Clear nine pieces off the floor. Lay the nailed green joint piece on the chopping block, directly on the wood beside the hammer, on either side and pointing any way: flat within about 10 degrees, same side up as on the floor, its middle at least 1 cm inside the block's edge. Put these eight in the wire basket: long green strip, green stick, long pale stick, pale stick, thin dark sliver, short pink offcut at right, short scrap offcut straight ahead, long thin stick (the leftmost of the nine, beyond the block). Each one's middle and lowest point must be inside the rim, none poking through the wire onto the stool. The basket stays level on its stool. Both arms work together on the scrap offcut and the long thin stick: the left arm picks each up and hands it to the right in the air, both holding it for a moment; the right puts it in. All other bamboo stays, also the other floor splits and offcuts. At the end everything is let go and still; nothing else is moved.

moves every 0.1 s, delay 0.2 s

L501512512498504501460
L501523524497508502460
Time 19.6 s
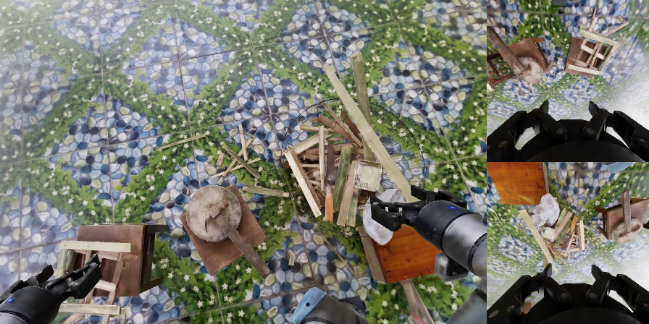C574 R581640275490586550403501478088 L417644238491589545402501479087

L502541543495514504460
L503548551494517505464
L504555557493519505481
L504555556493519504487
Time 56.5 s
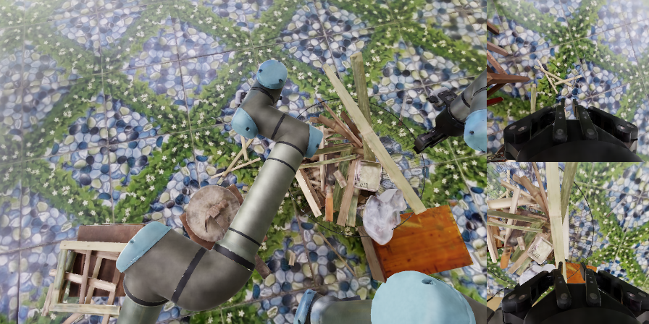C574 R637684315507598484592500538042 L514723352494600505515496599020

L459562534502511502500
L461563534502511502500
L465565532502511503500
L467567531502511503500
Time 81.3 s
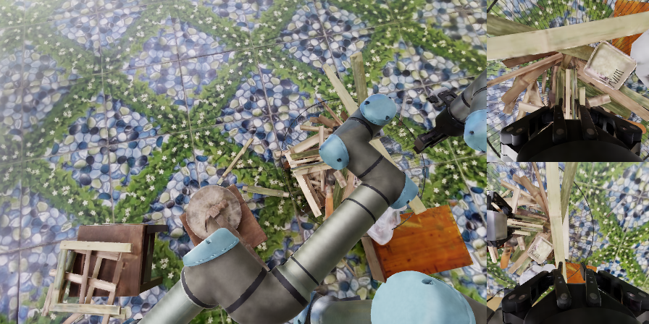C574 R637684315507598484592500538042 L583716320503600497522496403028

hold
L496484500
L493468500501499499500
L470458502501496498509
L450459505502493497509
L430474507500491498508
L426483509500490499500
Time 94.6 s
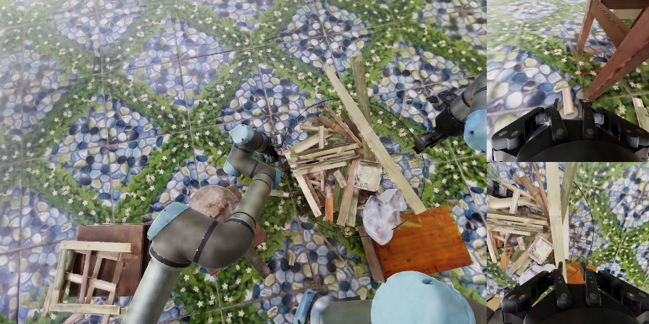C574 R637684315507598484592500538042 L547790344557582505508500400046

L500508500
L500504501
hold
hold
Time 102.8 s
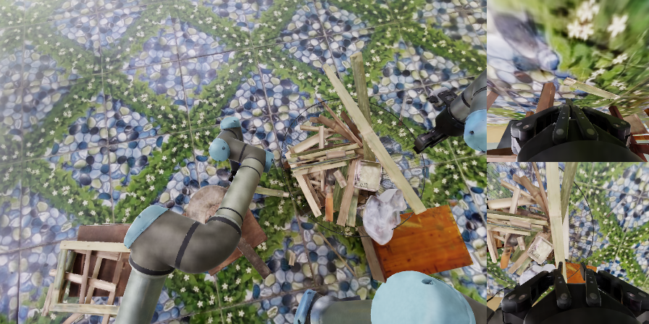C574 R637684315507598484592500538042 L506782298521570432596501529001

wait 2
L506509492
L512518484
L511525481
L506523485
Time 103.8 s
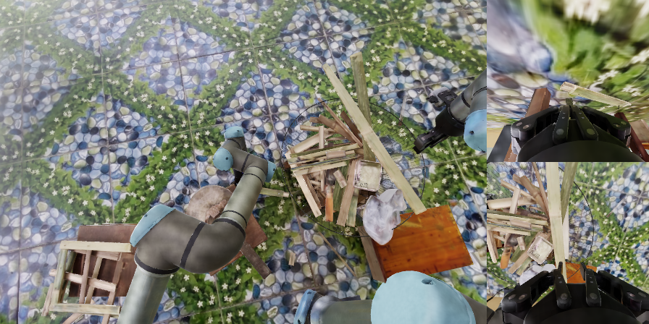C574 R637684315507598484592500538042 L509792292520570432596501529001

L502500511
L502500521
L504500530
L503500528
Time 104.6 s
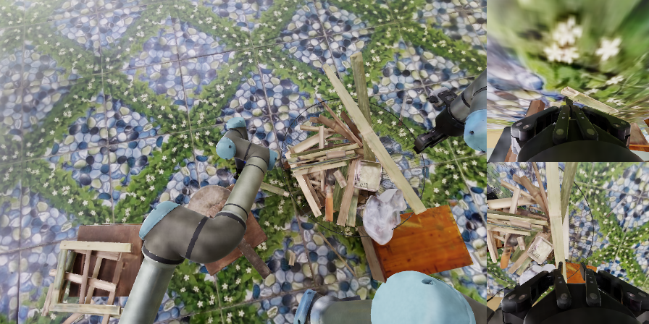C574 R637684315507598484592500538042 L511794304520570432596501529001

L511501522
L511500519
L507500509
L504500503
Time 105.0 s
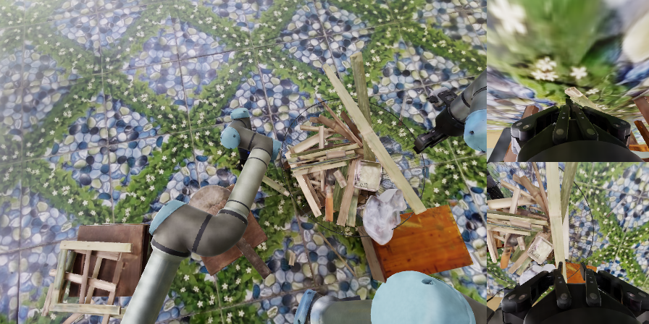C574 R637684315507598484592500538042 L515794314520570432596501529001

L500501499
L501498501
L501497501
hold
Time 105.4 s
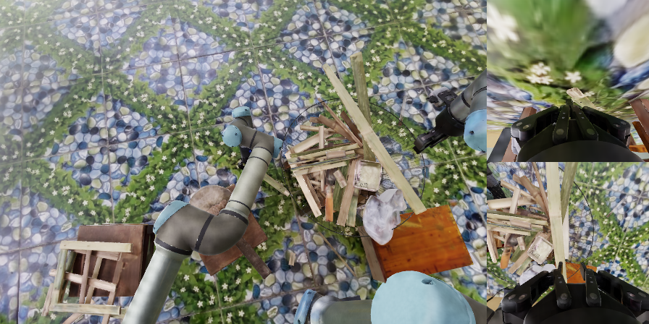C574 R637684315507598484592500538042 L516794315520570432596501529001

hold
L501498502
L501498501
hold
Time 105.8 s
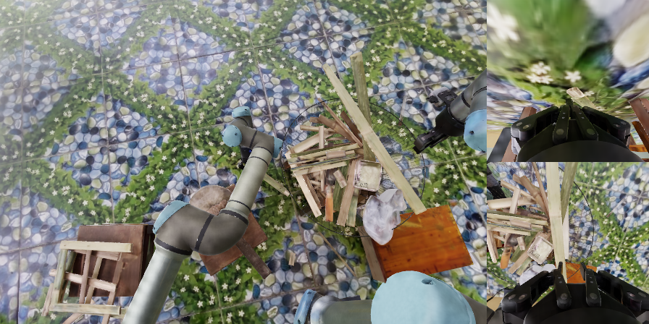C574 R637684315507598484592500538042 L516794315520570432596501529001

L499502498
hold
hold
hold
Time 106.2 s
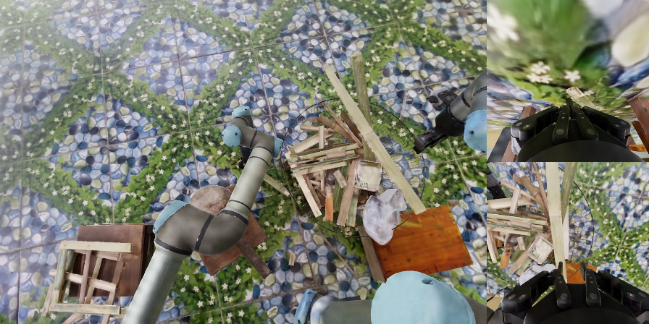C574 R637684315507598484592500538042 L516794315520570432596501529001

hold
L499491499501499499540
L498483497501499499540
L496478496502496499540
L495480498503493500532
L498484501505484500518
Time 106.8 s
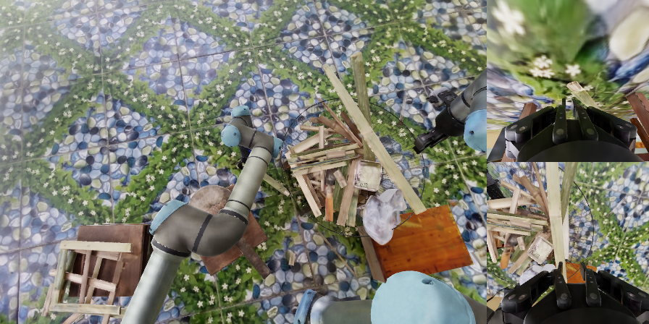C574 R637684315507598484592500538042 L516790314522571433595500530023

L502486505507478501506
L511487509507468503500
L517486512507463505500
L524493509505466507500
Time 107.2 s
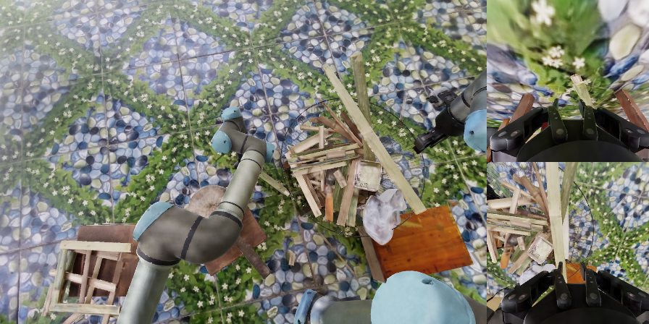C574 R637684315507598484592500538042 L516784315534575444587497549048

L525500506503474507500
L518504502501487505500
L507502501500495502500
hold
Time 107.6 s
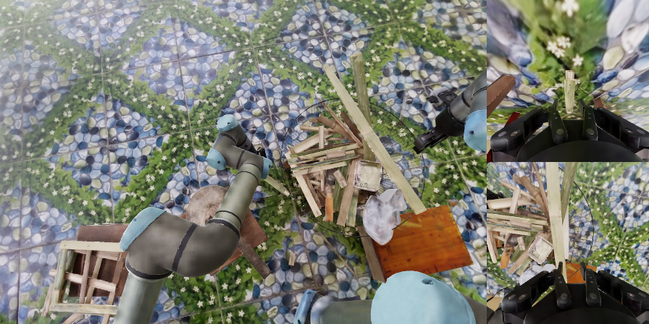C574 R637684315507598484592500538042 L524782318546581464562500578048

hold
hold
hold
L506511495
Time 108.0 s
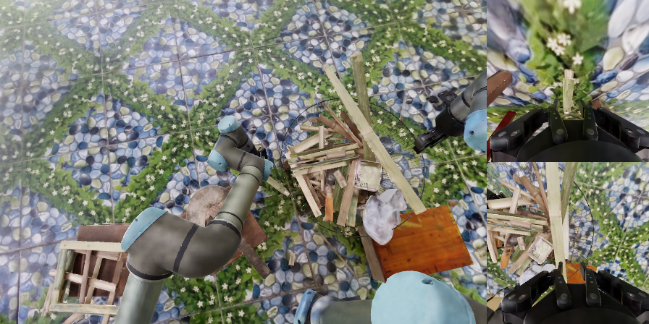C574 R637684315507598484592500538042 L525782318546582465561500579048

L512522491
L513529489
L509528492
L505522494
L504518495
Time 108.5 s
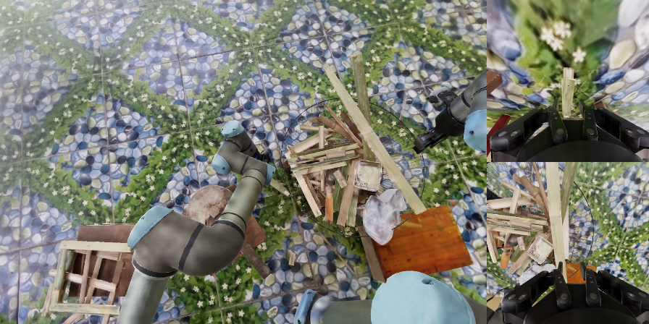C574 R637684315507598484592500538042 L528789316546582465561500579048

L502509497
L501506498
L500502499500500500460
L500502499500500500460
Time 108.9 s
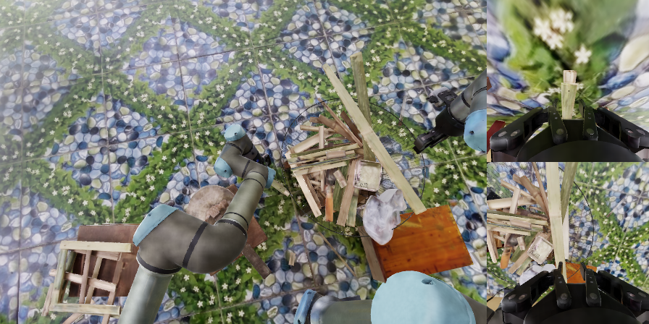C574 R637684315507598484592500538042 L530794315546582465561500579048

L500502499500500500460
L500501499500500500471
L499501499500500500471
L499501499500500500471
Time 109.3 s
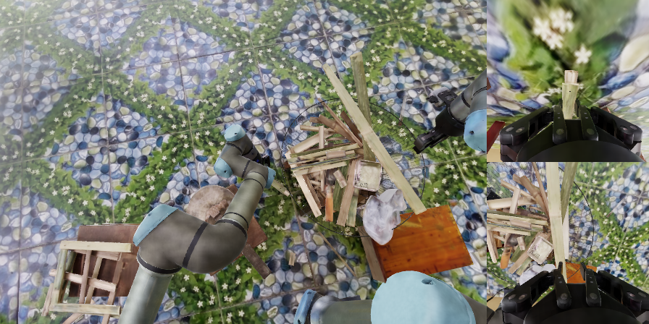C574 R637684315507598484592500538042 L530794315546582465561500579029

hold
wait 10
L494490503
L488478507
L478455510500502499490
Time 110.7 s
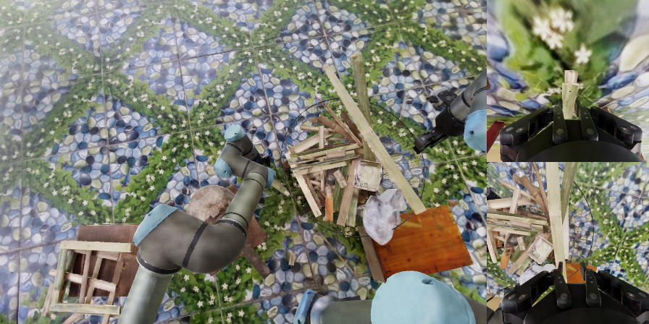C574 R637684315507598484592500538042 L530794315546582465561500579029

L472439511501504498490
L470427503502509498490
L472426497502512499490
L475424489501515501490
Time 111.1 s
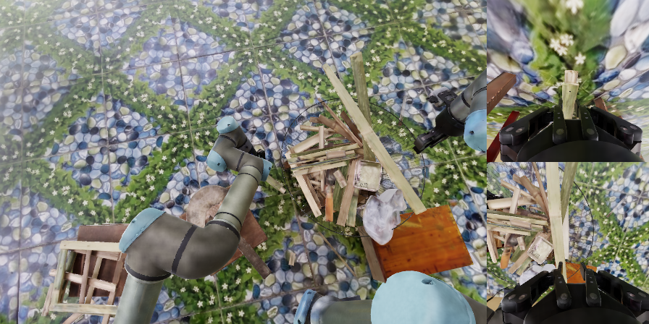C574 R637684315507598484592500538042 L522779317545581463564499577029

L476425487500516502490
L478424484500519501490
L478425482500520501490
L476426480500521501490
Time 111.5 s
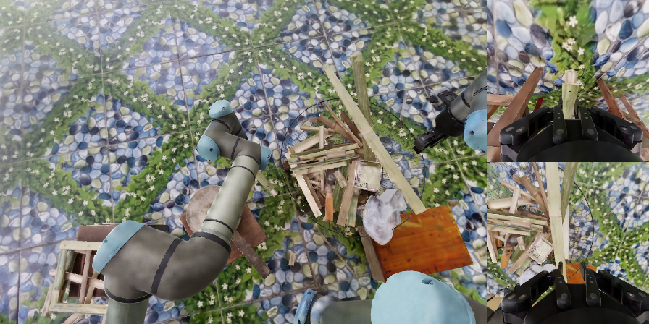C574 R637684315507598484592500538042 L513752313537582456577500564029

L475426478500522501490
L469430475500525500490
L465433473500527500490
L454446469501531500490
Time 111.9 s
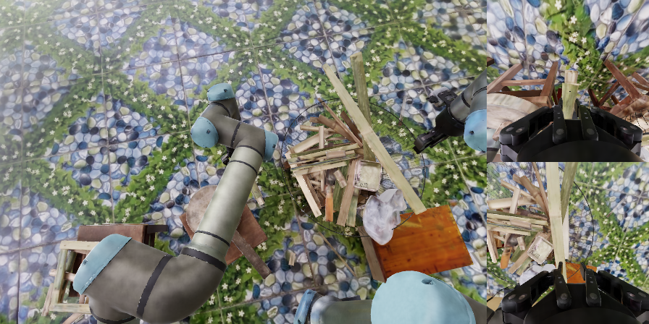C574 R637684315507598484592500538042 L504726305523582447591501541029

L447456467501535499490
L437478463501538499490
L433493463501538499490
L442517469500532500490
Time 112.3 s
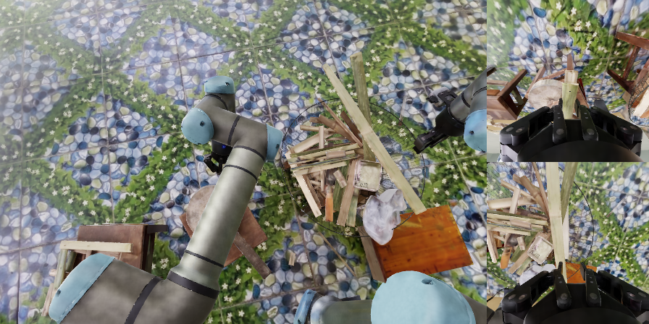C574 R637684315507598484592500538042 L487708294500582443600501502029

L454530476500525500490
L476536488499514500490
L487531493500507499490
L498523499
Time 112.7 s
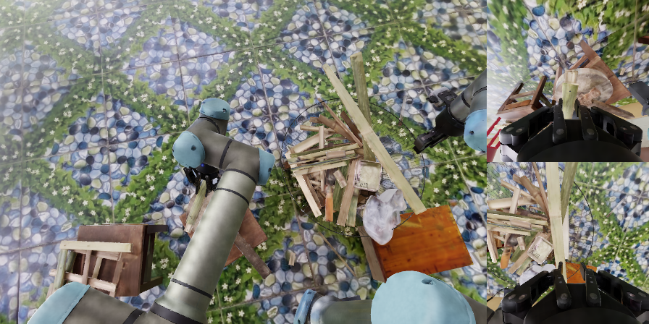C574 R637684315507598484592500538042 L468714283479582446594501465029

L498520498
L499510500
L499505500
L499501501500500500515
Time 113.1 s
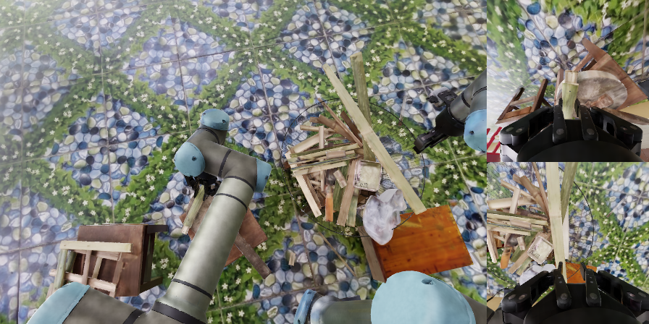C574 R637684315507598484592500538042 L466723282478582447592500461029

L499501501500500500515
L499501500500500500515
L499500500500500500508
hold
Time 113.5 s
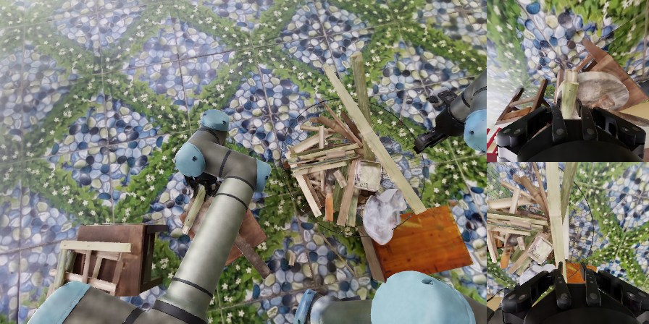C574 R637684315507598484592500538042 L466723282478582447592500461040

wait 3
L501489503
L502479506
L503464508
L503457507
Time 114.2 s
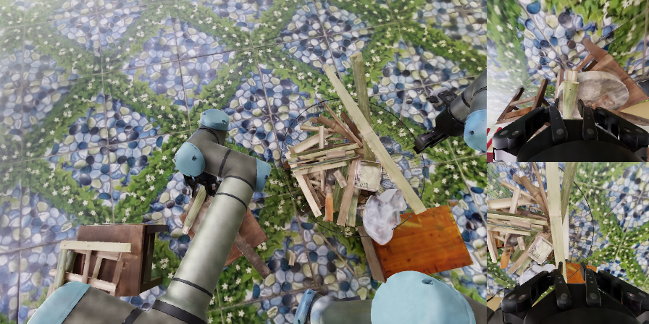C574 R637684315507598484592500538042 L466722282478582447592500461044

L503457506
L502463505
L501479502
L501490501
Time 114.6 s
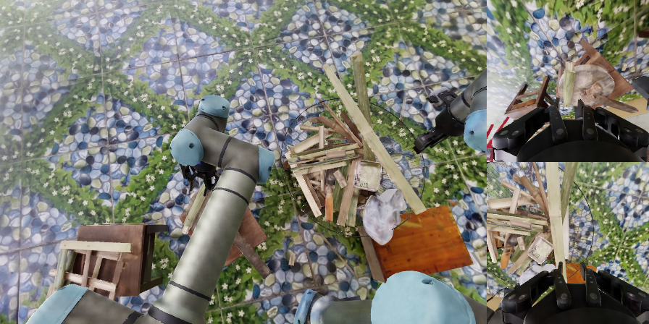C574 R637684315507598484592500538042 L467708285478582447592500461044

hold
hold
hold
hold
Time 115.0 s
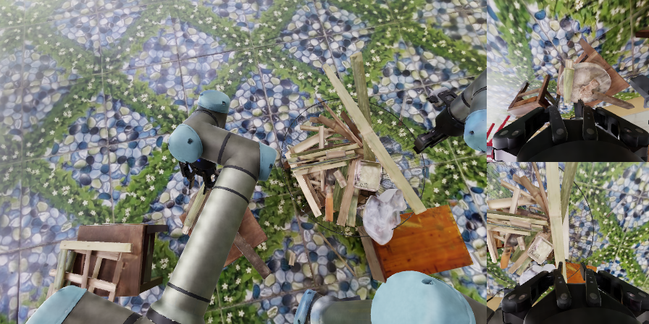C574 R637684315507598484592500538042 L467704285478582447592500461044

hold
hold
hold
hold
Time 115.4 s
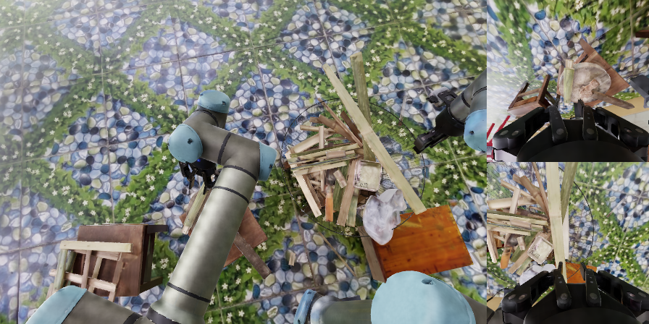C574 R637684315507598484592500538042 L467704285478582447592500461044

hold
hold
hold
hold
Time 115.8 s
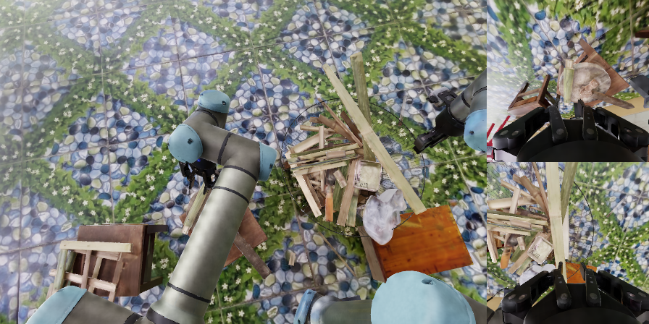C574 R637684315507598484592500538042 L467704285478582447592500461044

hold
hold
hold
hold
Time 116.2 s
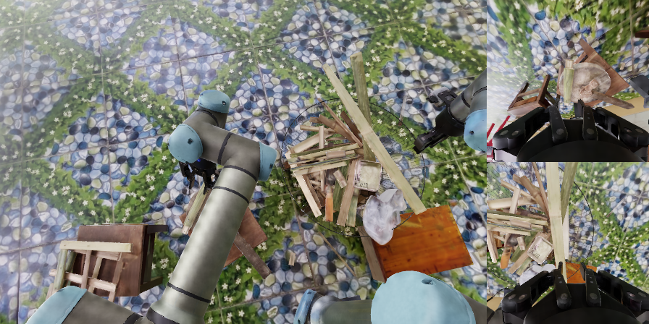C574 R637684315507598484592500538042 L467704285478582447592500461044

done
